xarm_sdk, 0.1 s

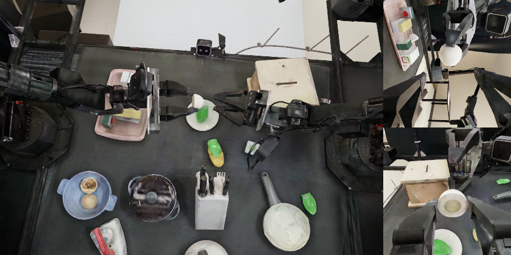R -65 -22 181, -13 99 -10, 99 13 1, 35. L -64 36 181, -13 -99 -11, -2 -11 99, 62. Camera 168 -21 748, -29 0 -96, -6 100 2
right.set_servo_cartesian([-65.2, -21.6, 181.4, 176.3, -84.4, 100.9])
right.set_gripper_position(405)
left.set_servo_cartesian([-64.0, 36.4, 181.1, 96.6, -0.2, -7.3])
left.set_gripper_position(721)

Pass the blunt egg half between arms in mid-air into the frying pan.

right.set_servo_cartesian([-64.9, -19.8, 178.2, 177.0, -84.2, 100.2])
right.set_gripper_position(158)
left.set_gripper_position(724)
